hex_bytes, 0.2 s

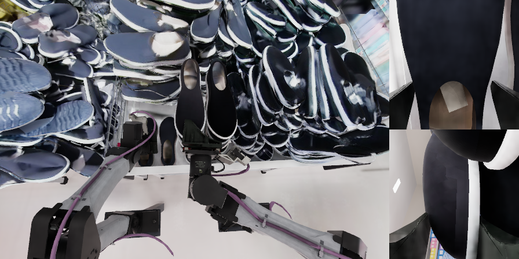R -2 432 176, 5 -3 100, 2 100 3, 42. L -205 731 190, -2 86 51, 100 -1 5, 79. Camera 764, 2 94 35, 100 -3 0

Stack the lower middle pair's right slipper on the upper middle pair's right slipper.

8098078028087FE7FA9F98048077FF7FD80A7FF205
